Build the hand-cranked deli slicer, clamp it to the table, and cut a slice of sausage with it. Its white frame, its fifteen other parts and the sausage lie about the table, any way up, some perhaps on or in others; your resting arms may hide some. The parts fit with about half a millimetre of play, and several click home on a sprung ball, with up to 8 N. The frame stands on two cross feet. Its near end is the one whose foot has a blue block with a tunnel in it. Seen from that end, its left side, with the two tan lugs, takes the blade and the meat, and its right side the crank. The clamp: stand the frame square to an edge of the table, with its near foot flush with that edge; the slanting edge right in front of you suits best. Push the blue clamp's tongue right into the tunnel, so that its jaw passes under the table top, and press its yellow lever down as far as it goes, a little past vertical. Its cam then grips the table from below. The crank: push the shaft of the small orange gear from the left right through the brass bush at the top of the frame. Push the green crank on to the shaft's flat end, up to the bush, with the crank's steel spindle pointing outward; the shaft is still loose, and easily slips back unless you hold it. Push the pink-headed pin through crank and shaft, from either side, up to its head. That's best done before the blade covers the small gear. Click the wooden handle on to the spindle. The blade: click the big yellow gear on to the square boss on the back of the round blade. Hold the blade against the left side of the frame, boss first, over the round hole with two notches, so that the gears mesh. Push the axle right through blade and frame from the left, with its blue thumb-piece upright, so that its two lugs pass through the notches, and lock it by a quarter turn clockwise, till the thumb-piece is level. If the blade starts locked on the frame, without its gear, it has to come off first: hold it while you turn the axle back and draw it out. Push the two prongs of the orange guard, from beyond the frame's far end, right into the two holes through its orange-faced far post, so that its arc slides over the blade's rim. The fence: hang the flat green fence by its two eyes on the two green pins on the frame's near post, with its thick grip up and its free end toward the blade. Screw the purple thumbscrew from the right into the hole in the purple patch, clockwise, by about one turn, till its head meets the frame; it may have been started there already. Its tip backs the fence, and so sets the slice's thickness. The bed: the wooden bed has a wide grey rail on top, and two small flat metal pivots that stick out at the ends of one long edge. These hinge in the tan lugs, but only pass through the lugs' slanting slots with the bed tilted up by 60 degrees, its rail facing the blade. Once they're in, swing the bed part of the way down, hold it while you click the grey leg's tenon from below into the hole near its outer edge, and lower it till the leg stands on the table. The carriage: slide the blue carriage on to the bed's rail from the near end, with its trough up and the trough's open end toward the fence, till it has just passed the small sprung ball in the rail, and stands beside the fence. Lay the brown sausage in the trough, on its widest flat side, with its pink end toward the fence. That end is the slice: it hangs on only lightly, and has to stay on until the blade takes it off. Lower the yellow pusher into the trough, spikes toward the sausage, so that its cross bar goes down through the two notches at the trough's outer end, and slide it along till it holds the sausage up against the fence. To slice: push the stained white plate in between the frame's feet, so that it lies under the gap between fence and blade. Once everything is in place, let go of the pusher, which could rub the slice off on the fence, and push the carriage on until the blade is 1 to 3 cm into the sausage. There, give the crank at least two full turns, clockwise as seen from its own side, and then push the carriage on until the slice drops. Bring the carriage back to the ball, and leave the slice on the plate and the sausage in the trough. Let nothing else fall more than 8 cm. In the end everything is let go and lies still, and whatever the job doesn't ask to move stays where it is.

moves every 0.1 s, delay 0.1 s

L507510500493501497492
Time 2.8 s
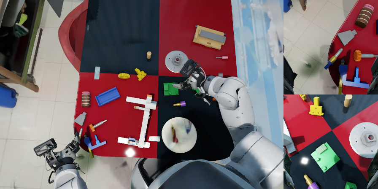C577 R544699322432556548558499582121e613691222 L416698248460557572587499549121e486693148

L514519501486502493491
L517521504484503492485
L517520504484503493490
L517520504484503492486
L518520504484503492491e445488498
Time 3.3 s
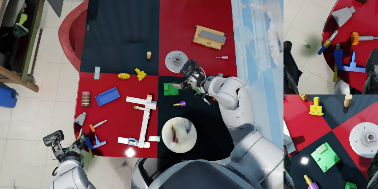C577 R544699322432556548558499582121e613691222 L424709247473580553589500546101e474690153

L517520505484502492486e395462476
L513523499481504495490
L509523496481505497485
L512522499482504495490
L505512500490502497494e467469516
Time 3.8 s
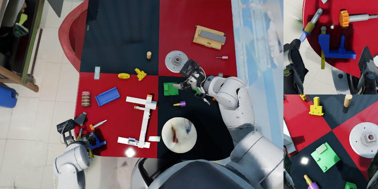C577 R544699322432556548558499582121e613691222 L435721248489595528591498542079e442675153

L503509501491502498490
L508513500489502496491
L510513502490502496494
L504507501494501498500
L504506501495501498491
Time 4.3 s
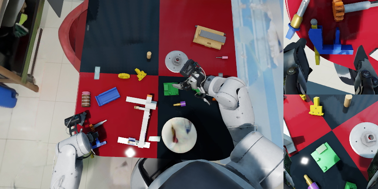C577 R544699322432556548558499582121e613691222 L437726249494599514592499540069e433666162

L505507500495501498491e493488513
L505507500495501498495e493488513
L502505500495501499500
L503505501495500498500
L506506501496501498500
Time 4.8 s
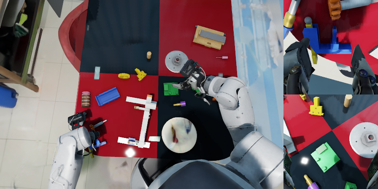C577 R544699322432556548558499582121e613691222 L440729249499600505592499539061e430661168

L505506501496501498500e495488512
L503504500497500498500e492485509
L496500500
L497500499
hold
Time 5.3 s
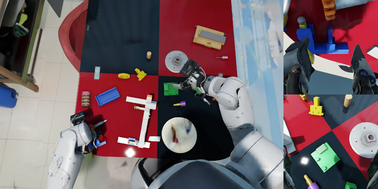C577 R544699322432556548558499582121e613691222 L441730249501600501592498538061e429658171

hold
hold
L499505500500500501477
L499509500500501501477
L501516499500501500480
L502520499500501500492e499496504
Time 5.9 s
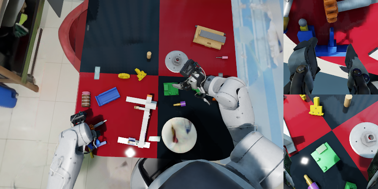C577 R544699322432556548558499582121e613691222 L441733249500600502593499538036e429658172

L502519498e497493505
L497511498
L498509499
L500509500
L502509499e499496505
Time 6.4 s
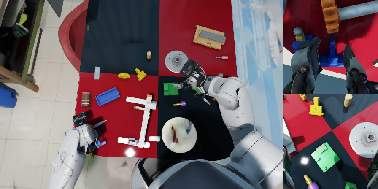C577 R544699322432556548558499582121e613691222 L441740249500600502593499538033e429657173

L502508500e498494505
L498507500
L499507500
L501506500
L502504499
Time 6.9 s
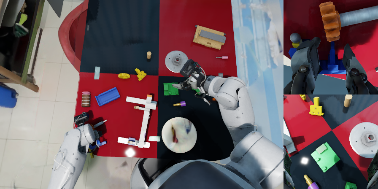C577 R544699322432556548558499582121e613691222 L440743249500600502593499538033e429657174

L502502499e499497503
L502501500e499496503
hold
L500500500500500500467
L500500500500500500467
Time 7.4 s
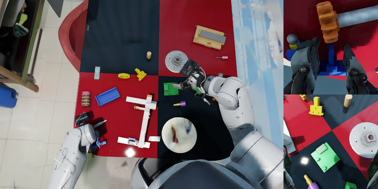C577 R544699322432556548558499582121e613691222 L441744249500600502593499537019e429656174

L500500500500500500481
L500500500500500500490
L500500500500500500491
L500500500500500500491
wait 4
R487493495500497499489 L501486501500501501491
R475487490499494498489 L502472502501502503491
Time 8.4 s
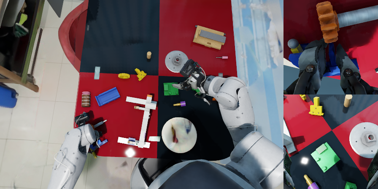C577 R543699321433557547557499582118e612691223 L441742248500600501593500537010e428655174

R467480488500492498493 L502464505503503503491
R478486493501495499500 L502477503502502502491
R477486493501495499489 L503485506503504504491
R473485490499494498489e507497532 L506487508505507506491e495486503
R467480489500492499493e510495541 L509486509506509507491e494484504
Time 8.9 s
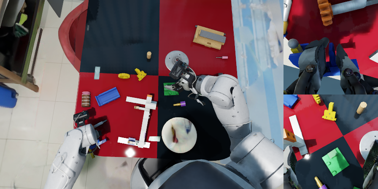C577 R529692316430559539549500587101e612692233 L443731251493600507595504531010e426650174

R480488493501494498500 L504490505504506505491
R479487493501494498489 L505492506504505504491
R473485490500493498489e503492540 L505491508505507506491
R467481488500492498493e503487549 L508490509506509507491
R480489493501494497500 L506493506504505505491
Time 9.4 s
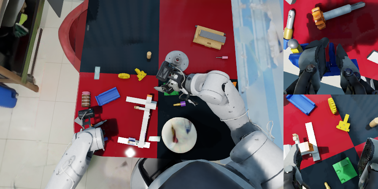C577 R516685311428562530539500592090e613689251 L445726255484597517597513520010e424646175

R479487494501494498489 L507493506504505505491
R474486491499494498489e495485542 L508491509505507506491
R468481489500493498493e493479549 L510490510506509507491
R482489495502495497500 L506494506504506505491
R480488495501495498489 L507494506504506504491
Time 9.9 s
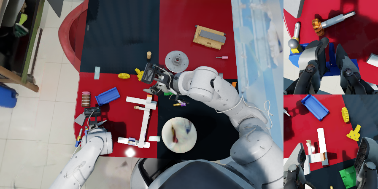C577 R505679306427565523529499596079e609683270 L448723258477594526597521512010e424644176

R474486491499494498489e483483535 L507491509505507506491
R467480489499492499493e479478539 L509489510506508507491
R481487496501495498500 L507493506504506504491
R480487495501495499489 L507493505504506504491
R473486490500494498489e476483525 L507491508505507507491
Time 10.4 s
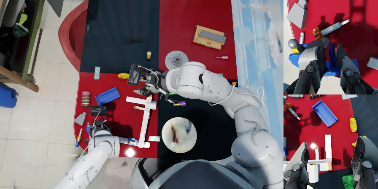C577 R493673302428568515520499598064e600676283 L450719262471588537595530503010e424643178

R467482488499493498493e470478529 L509490509506508508491
R480487495501495499500 L507494506504506504491
R479486494500495499488 L507494506503506504491
R473485490499494498489e473480518 L506491508505507506491
R467480487499493499493e469474520 L509489509506508507491e502503503
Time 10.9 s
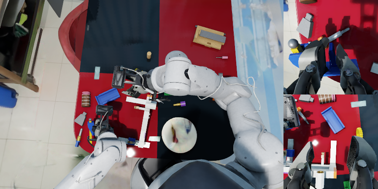C577 R480667296429570505509501600048e589670291 L453715266467581548591540496010e424641180

R480487494501496499500 L507493506504505505491e502506500
R492494498 L511493507505507506491
Re506486508 L512487512508511509491
Re510482510 L514485513508513511491
R502500504 L513485514508513511491
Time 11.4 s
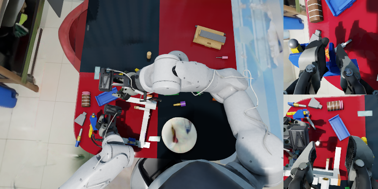C577 R475663294429571503505501600047e584662297 L457709272464569563583555488010e425642182

R501500502 L514485514509513511491e502505501
Re507486507 L514485513509513511491e502509499
Re509482508 L514487511508512510491
R502500504 L513486513509512511491
R501500502 L514485514509513511491
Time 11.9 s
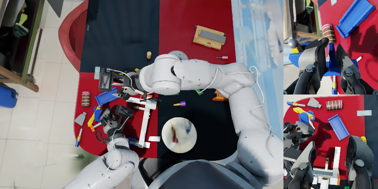C577 R475663294429571503505501600047e588656299 L462701278467552579568571482010e426642183

L514486513509513511491e501505499
Re507485506 L512485513509512512491e501506498
Re508482507 L511487512508511511491
R502500504 L511486513509512511491
R501499502 L512485514509512511491
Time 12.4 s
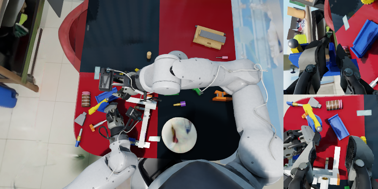C577 R475663295430571503505501600047e590652301 L470692286479529593545588483010e426642184

L512486513509512511491
Re503491503 L512485514509512512491
Re504489503 L506492508505507507491
R501500502 L506492507504506506491e500501499
L508491508506507507491e500501499
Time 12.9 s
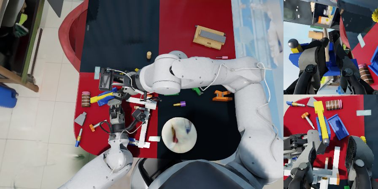C577 R475663295430571503505501600047e591649302 L475686292493515599527596488010e426639186

L506491509506507506491
L504496505503504504491
Re503491502 L503495504502503504491
Re503490503 L505495504503504504491
R501500502 L504494505503504504491
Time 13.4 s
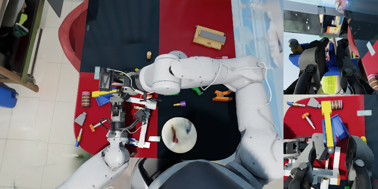C577 R475663295430571503505501600047e591648302 L477683294500507600518598493010e426639186

L503495504502503503491
L504495504503503503491
L504496504503504503491
L504496504502504503491
L502496503502502502491
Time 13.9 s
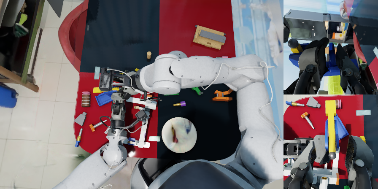C577 R475663295430571503505501600047e592646303 L479681296506504600512599496010e426638187

Re501494502 L501498501
Re501494502
hold
hold
hold
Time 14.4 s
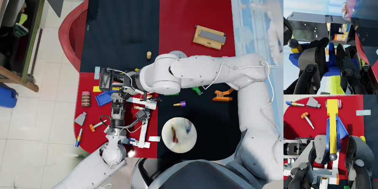C577 R475663295430571503505501600047e592646303 L479681297507502600512599497010e426638187

hold
R492508501499500500494
R487514502498499500494
R487517501
R489514501
R492510499
R493508498
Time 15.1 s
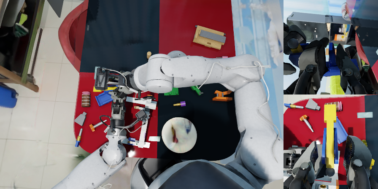C577 R470669296429571502505502600041e589647303 L479681297507502600512599497010e426638187

R494507499
R494507499
R495507499
R495506498
R496506498
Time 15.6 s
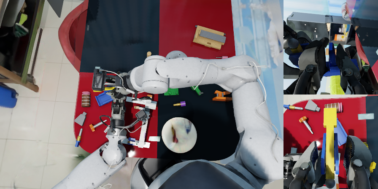C577 R467671296429571502505502600041e587648303 L479681297507502600512599497010e426638187

R495506498
R497505499
R498503499
R499502499
R500501499
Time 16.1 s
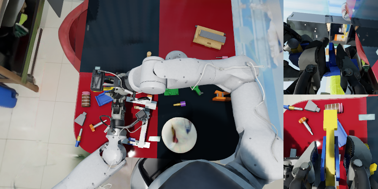C577 R466673296430571502505502600041e586649302 L479681297507502600512599497010e426638187

R500501499
R500501499
R500501499
R500501499
hold
R500501499499500500460
R500500499499500500460
R499500500500500500474
R499499500500500500475
R499499500500500500475
R500499500500500500475
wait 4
L500500500500500500514
L500500500500500500514
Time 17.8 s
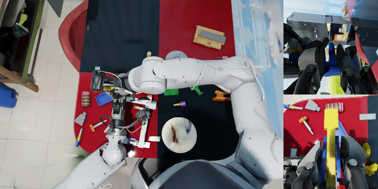C577 R466673296430571501505503600026e586649302 L479681297507502600512599497012e426638187

L500500500500500500512
hold
hold
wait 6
L499500488
L499500479
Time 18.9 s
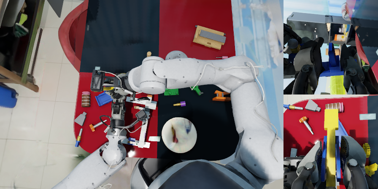C577 R466673296430571501505503600026e586649302 L479680295507502600512599497024e426638186

L497502477
L498501487
L498501489
L498500488
L498501488
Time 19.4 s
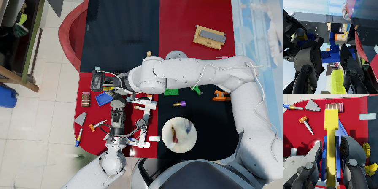C577 R466673296430571501505503600026e586649302 L479680287507502600512599497024e424637182

L498500490
L498501492
L498501492
L498501492
L498501492
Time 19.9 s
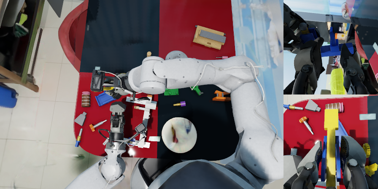C577 R466673296430571501505503600026e586649302 L479680283507502600512599497024e423637179

L498501495
L498501497
L499501499e499503496
hold
hold
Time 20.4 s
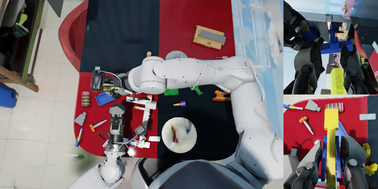C577 R466673296430571501505503600026e586649302 L479680282507502600512599497024e422637176

hold
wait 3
R500502500494502500490 L489498489
R500503501488504500490 L479497478
R501505503489504500490 L477498478
R501505503489504500490 L477497478
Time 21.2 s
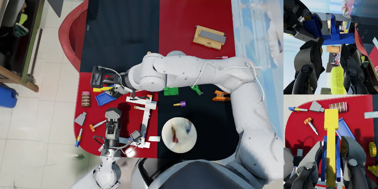C577 R466673296429571496508514599026e586650302 L472680275507502600512599497024e420635168

R501506502487504500490 L476496476
R501506504488504500490 L477497478e497494461
R502506504486505500490 L488498488e499500476
R502506503484506500490 L496500496
R502507504483506500490
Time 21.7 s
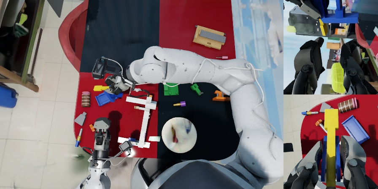C577 R466674297428568486514535593026e587653301 L464678268507502600511599497024e418632156

R502508504482506500490
R502508504482506500490
R501508503482506500490
R501507503482506500490e499516492
R501507503482506500490e499516492
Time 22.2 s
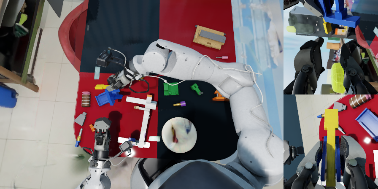C577 R467677299425560472524563574026e588658298 L465679268507502600511599497024e418632155

R501507502481506500490
R501508502482506500490
R501507503482506500490
R501507502482506500490
R501507503482506500490
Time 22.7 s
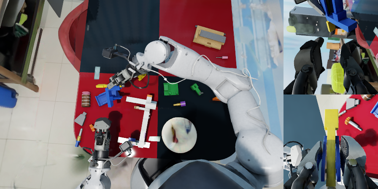C577 R467678300421549463530583547026e588664295 L465678268507502600512599497024e418632155

R502508502482505500490
R501508503482506500490 Le501504496
R501507502481506500490 Le501504496
R501507502481506501490
R501507503482506501490
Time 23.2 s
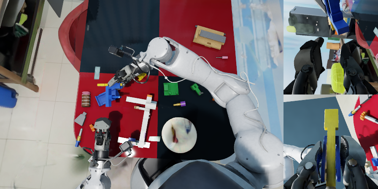C577 R468680301416535457532594515026e589670291 L465678268507502600512599497024e419633154

R502508502482505500490
R501507502482505500490
R501507502482506500490e498517486
R501507502482506501490e498517484
R501505500488503501490
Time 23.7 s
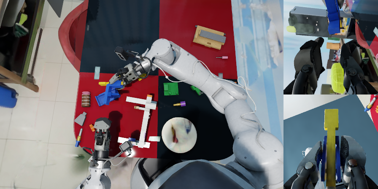C577 R468682303412521458531593482026e588675287 L465678268507502600512599497024e419633154

R501504499496501500490
hold
R500501498
R500501498
R500501498
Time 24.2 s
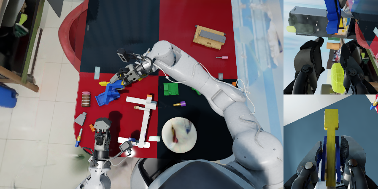C577 R469683303411519458531593478026e588677285 L465678268507502600512599497024e418632154

R500501498
R500501498
R500501498
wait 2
L498500504500506497500
L496501507500513495500
L489501509500514496506
L489502509500514496506
L490501509500514495507
L491501510500514495500e501506504
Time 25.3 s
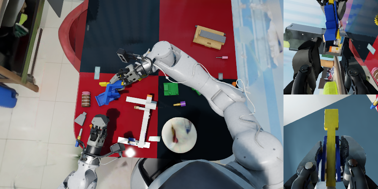C577 R469683303411519458530593478026e588677285 L464680271534501594521597491031e418630155

L492501511501514495506e501509508
L491502510501514495500
L492502510500515495506
L492502511500514495500
L494502508500507497500
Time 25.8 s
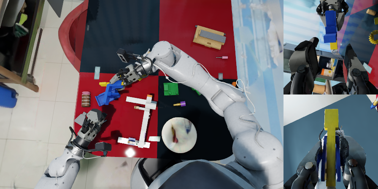C577 R469683303411519458530593478026e588677285 L461680275557496582527595486038e419633160

L495502506500507498500
L497501505500510496500
L495501508501508497500
L496502507500509497506
L496502507500510496506
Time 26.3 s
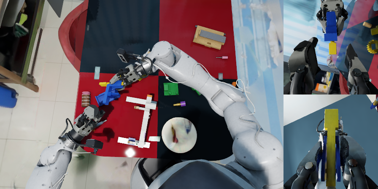C577 R469683303411519458530593478026e588677285 L460680277571492570530593480042e421638169

L495501508501509497500
L497502506500505498500
L498501504
hold
hold
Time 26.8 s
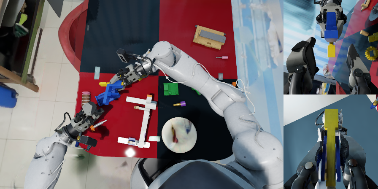C577 R469683303411519458531593478026e588677285 L458681279576489564532592478045e423641176

hold
L508499507500500500495
L514498513500500500495
L516497513
L512497511
L508498507
